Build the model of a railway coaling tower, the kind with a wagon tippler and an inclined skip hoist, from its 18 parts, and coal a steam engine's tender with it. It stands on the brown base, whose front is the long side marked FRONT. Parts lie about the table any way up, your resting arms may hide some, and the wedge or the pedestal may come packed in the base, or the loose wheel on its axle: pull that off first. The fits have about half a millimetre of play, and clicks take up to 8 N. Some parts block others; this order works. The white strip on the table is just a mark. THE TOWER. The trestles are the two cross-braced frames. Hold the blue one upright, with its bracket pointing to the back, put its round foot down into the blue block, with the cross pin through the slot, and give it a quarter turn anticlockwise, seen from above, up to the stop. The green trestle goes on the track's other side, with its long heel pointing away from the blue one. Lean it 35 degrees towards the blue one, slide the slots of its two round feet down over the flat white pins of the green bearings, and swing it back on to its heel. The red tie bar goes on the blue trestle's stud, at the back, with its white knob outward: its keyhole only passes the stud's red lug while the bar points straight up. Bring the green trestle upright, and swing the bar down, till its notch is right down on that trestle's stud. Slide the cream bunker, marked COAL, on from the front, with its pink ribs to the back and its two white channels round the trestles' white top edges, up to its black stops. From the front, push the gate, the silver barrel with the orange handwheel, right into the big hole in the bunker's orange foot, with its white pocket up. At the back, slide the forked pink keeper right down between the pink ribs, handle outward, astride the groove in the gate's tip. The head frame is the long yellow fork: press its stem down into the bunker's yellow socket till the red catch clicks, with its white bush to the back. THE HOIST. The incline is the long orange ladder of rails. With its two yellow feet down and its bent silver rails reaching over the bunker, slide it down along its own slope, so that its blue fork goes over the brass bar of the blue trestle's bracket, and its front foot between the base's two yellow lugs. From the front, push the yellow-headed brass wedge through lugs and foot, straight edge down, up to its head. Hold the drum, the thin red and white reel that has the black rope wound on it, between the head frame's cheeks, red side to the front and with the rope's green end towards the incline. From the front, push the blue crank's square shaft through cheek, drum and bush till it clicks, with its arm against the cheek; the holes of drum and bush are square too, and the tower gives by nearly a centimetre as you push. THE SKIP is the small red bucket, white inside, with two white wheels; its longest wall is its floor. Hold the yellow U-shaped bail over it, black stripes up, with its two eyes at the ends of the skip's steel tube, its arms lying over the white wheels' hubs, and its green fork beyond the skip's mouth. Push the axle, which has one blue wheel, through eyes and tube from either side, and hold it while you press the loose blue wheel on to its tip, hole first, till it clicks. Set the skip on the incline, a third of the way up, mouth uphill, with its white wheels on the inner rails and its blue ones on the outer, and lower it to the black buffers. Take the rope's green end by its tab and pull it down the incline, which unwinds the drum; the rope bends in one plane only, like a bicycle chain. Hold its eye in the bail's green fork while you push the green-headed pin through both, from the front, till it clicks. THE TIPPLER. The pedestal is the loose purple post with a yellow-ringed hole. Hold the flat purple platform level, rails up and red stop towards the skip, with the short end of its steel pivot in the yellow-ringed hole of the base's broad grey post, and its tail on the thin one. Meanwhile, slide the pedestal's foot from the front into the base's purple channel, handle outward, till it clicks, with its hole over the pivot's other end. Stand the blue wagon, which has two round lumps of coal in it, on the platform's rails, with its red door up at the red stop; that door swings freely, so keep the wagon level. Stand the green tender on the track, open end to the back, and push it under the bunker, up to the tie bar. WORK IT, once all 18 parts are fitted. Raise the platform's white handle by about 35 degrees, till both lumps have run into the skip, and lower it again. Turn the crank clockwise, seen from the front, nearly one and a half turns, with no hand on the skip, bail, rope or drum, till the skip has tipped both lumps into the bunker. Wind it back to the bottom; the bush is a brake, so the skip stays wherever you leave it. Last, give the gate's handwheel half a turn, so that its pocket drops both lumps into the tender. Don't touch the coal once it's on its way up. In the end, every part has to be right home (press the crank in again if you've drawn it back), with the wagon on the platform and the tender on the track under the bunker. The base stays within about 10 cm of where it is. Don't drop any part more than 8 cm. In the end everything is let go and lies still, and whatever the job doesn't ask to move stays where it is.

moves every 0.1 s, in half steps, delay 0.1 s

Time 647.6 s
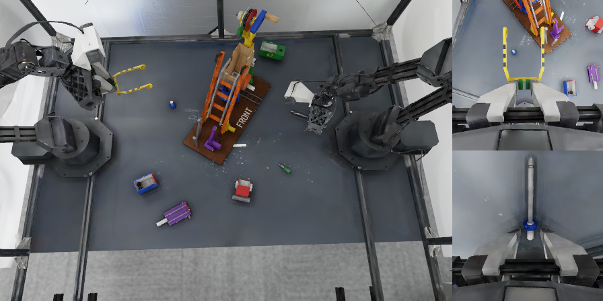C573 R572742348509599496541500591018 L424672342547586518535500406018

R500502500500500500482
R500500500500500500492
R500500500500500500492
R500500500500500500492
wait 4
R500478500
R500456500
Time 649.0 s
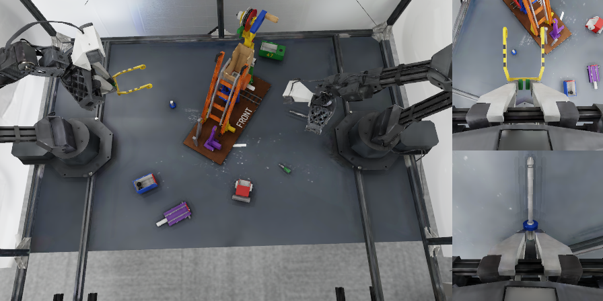C573 R567735344510599497538499592009 L424672342547586518535500406018

R431480452503484506492
R430484445502484505492
R449488460502488505492
R454490456502488505492
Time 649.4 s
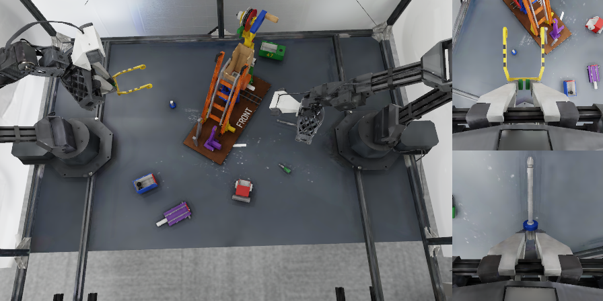C573 R558733337509600499531498595009 L424672342547586518535500406018

R451490445502488505492
R445488430502484505492
R458488449502488505492
R463490447500488504492
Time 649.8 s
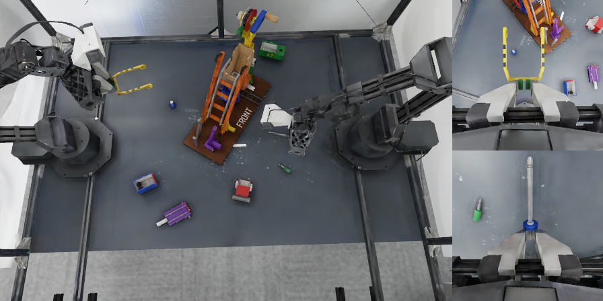C573 R551732327507600501524498597009 L424672342547586518535500406018

R462490437500490504492
R459490422501486507492
R470490440499488506492
R474490440499490506492
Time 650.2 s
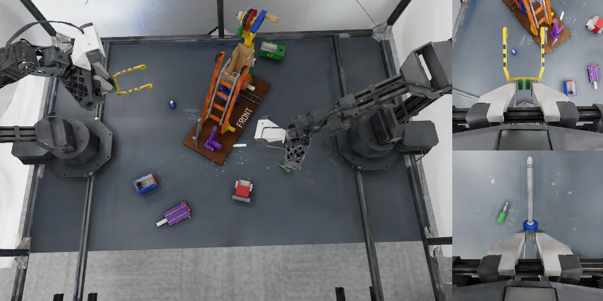C573 R547732316506600502518497598009 L424672342547586518535500406018

R475490431499490506492
R474490415498486508492
R479490435499488506492
R483490436499490506492
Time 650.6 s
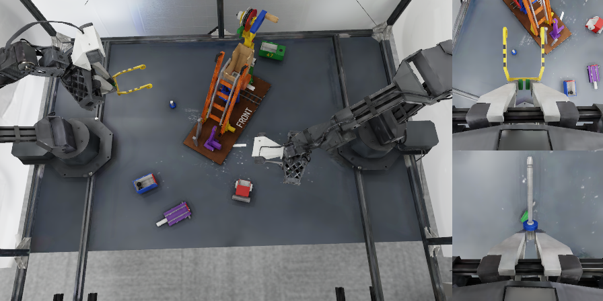C573 R544733305505600502512497599009 L424672342547586518535500406018

R486490426499492506492
R490490412496488507492
R493490434497488505492
R495490435497490505492
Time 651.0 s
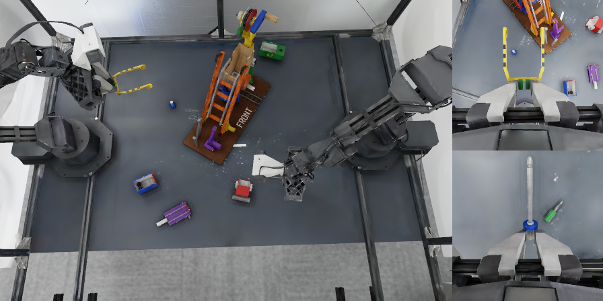C573 R544733295504600502508497600009 L424672342547586518535500406018

R498490426496492507492
R504490411496488507492
R501490432496488507492
R506490437497490505492
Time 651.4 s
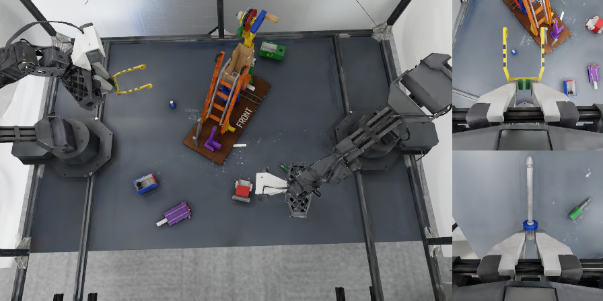C573 R546734283503600502502498600009 L424672342547586518535500406018

R506490437495494504492
R511490431494490506492
R511490440497490505492
R505488450495494504492
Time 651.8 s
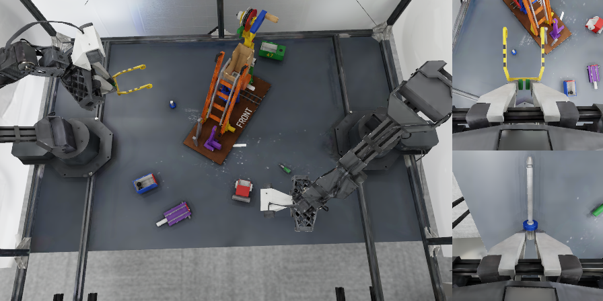C573 R549734274502600502499498600009 L424672342547586518535500406018

R499496465495496504492
R495502476495498504492
R495506481497498505492
R495504481497498505492
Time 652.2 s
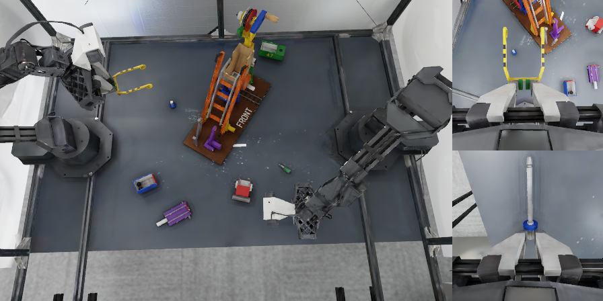C573 R549737271502600501498499600009 L424672342547586518535500406018

R497504480495496504492
R496502482495496504492
R497504485
R498500487
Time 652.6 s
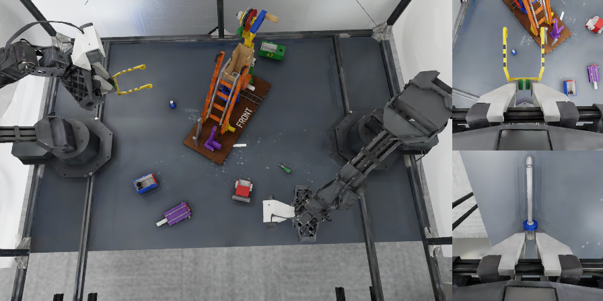C573 R549739269501600501498499600009 L424672342547586518535500406018

R499496490
R499492493
R500492491
R499490493
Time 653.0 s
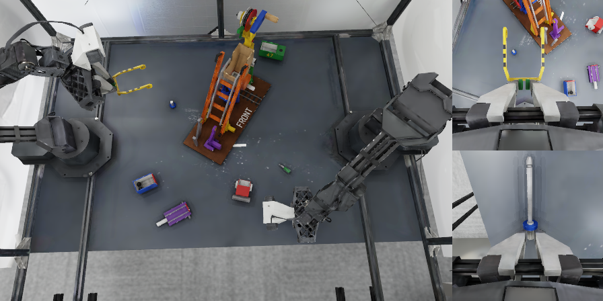C573 R549740269501600500497500600009 L424672342547586518535500406018

R498490495
R498492495
R497492496
R497492496
R497492498
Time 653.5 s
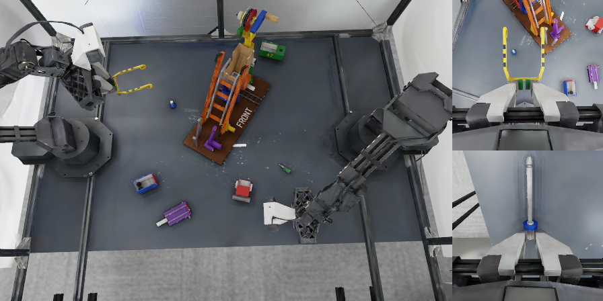C573 R549739268500600500497500600009 L424672342547586518535500406018

R498496499
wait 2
R498504499
R498508499
R498514499
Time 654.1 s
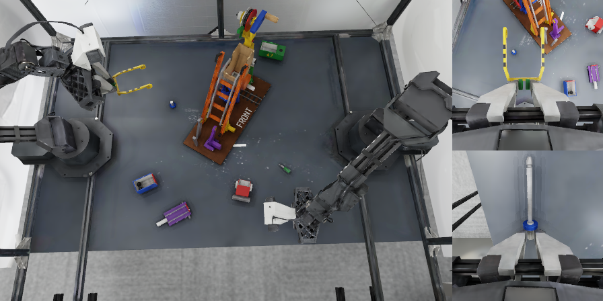C573 R549739268499600499497501600009 L424672342547586518535500406018

R500520500502500501491
R501522503
R503524504
R504526505503500499491
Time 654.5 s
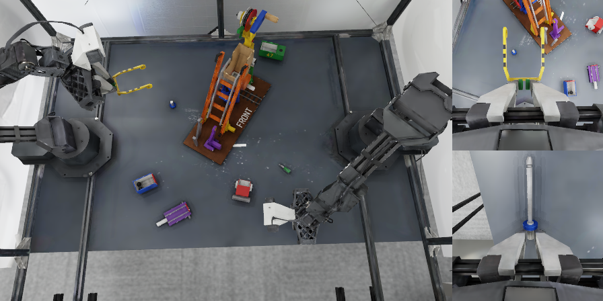C573 R548740267497600498496501600009 L424672342547586518535500406018

R506522506
R508520507
R507516508
R507516508
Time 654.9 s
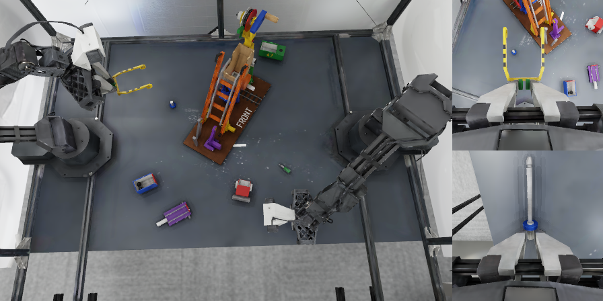C573 R548741267496600498496502600009 L424672342547586518535500406018

R509516509
R509516509
R505512507
R503508504
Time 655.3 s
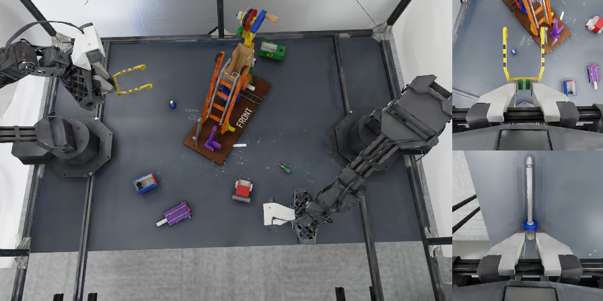C573 R549742268498600499497501600009 L424672342547586518535500406018

hold
hold
hold
R500500500500500500527
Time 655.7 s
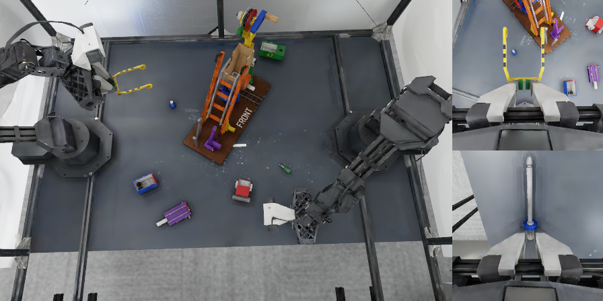C573 R549743268498600500497500600009 L424672342547586518535500406018

R500500500500500500527
R498500499500500500520
hold
hold
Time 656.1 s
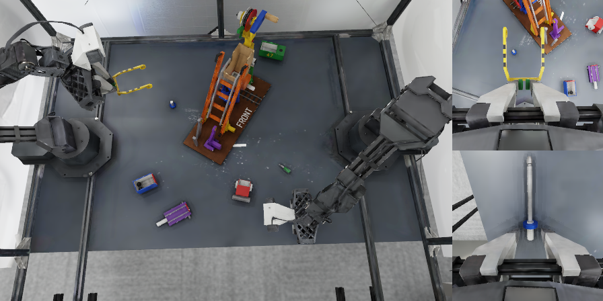C573 R549743268498600500497500600035 L424672342547586518535500406018

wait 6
R500474500
R500448500
R504414484492496502500
R506390469486494504500
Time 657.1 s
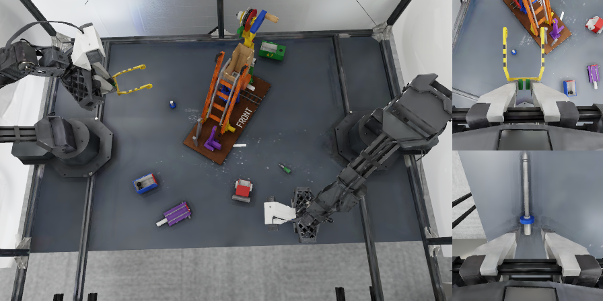C573 R550737269500600501497499600035 L424672342547586518535500406018

R518420444476490502500
R526456425469486503500
R524480433471486502500
R525488431470488504500
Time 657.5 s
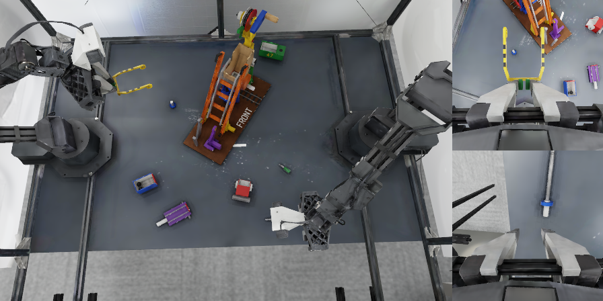C573 R554729259500599487490513599035 L424672342547586518535500406018

R528488426465488506500
R529492436469490506500
R530490434468492507500
R530490430465492510500
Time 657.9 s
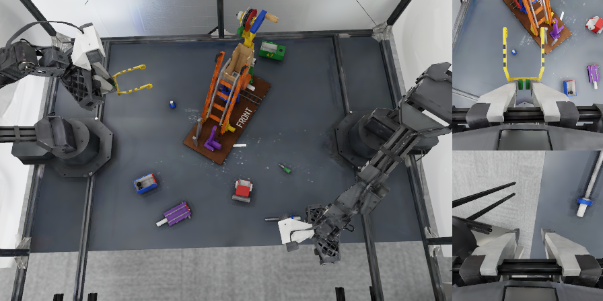C573 R558729247498595470484529594035 L424672342547586518535500406018

R523490442470494508500
R523488439468498512500
R524490433463502516500
R523492435464506523500
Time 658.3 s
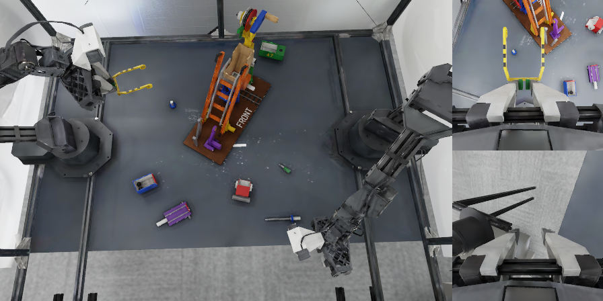C573 R562728236493587451480546586035 L424672342547586518535500406018

R517494445467510527500
R504498468475516532500
R495502484479516529500
R493504496494514524500
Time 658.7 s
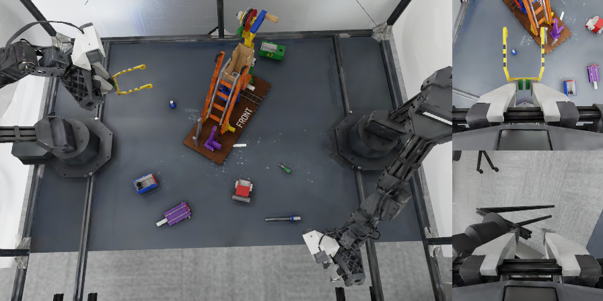C573 R564727228475574438477557579035 L424672342547586518535500406018

R488508516501520526500
R484514532507530529500
R482520552513536530500
R484524565519534531500
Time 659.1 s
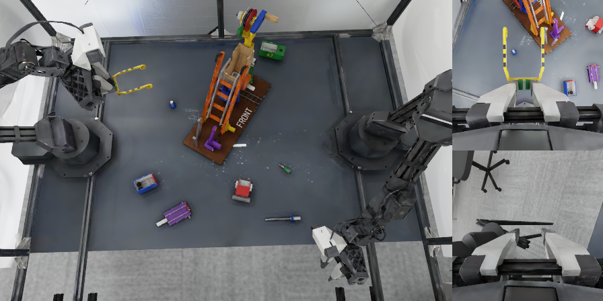C573 R562728231455569443476552582035 L424672342547586518535500406018

R484520574523530529500
R486518579527528529500
R489518585531524527500
R492514587534522526500
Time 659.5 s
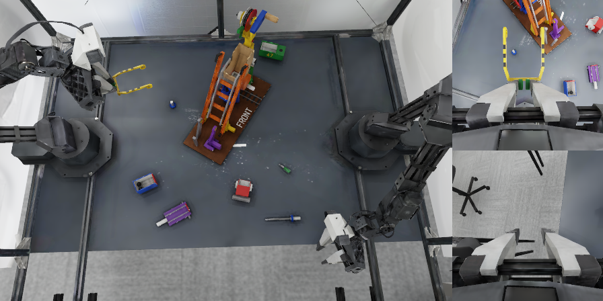C573 R560731244435566462484536592035 L424672342547586518535500406018

R495512591536522522500
R498510590537520521500
R498508565527514513500
R500504557524510511500
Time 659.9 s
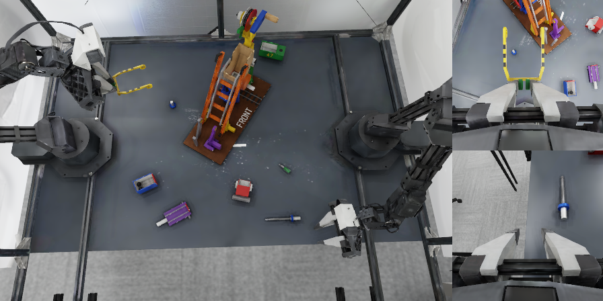C573 R559732257425563482492518598035 L424672342547586518535500406018

R501504556524510511500
R501502556524510511500
R502502545520508509500
R493508533515504506500
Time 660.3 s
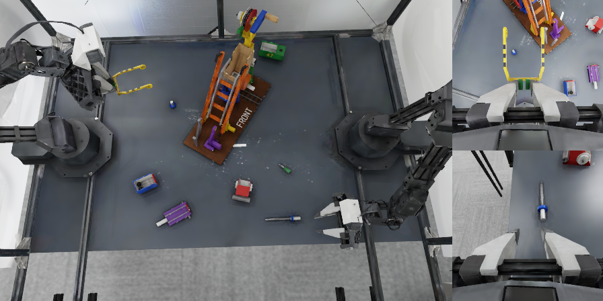C573 R559732264421561494497507600035 L424672342547586518535500406018

R486514522511502504500
R484514516508500502500
R480512516505502503500
R480514516505502503500
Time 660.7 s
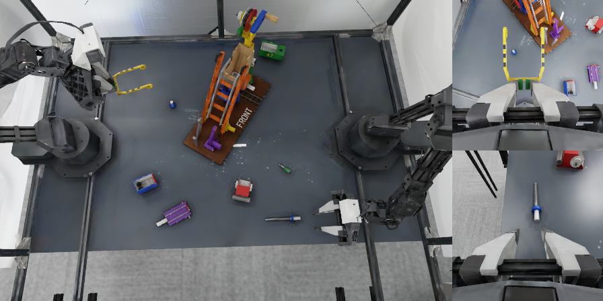C573 R558733265420560495497503600035 L424672342547586518535500406018

R481514517506502501500
R482514515506502501500
R486510513
R491506511
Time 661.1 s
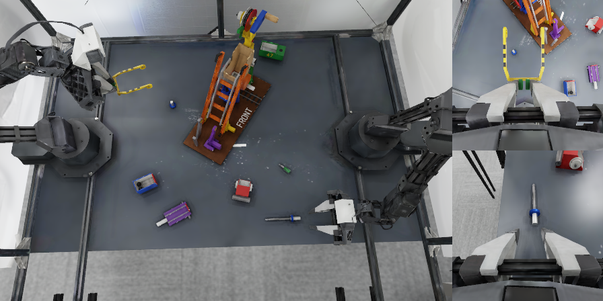C573 R556735266420559497497502600035 L424672342547586518535500406018

R495502509
R495502509
R495502509
R495502509
R495502509
R495502509
R499500506
